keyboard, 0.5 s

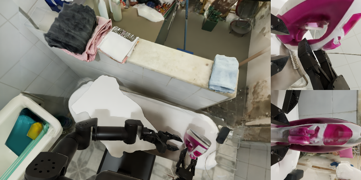R 336 927 -91, 44 17 88, 90 0 -44, 45. L 277 951 -56, 89 39 -25, -40 38 -83, 48. Camera 1012, 0 95 31, 100 0 0

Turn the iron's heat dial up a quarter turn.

R> d1 z15 L> f1
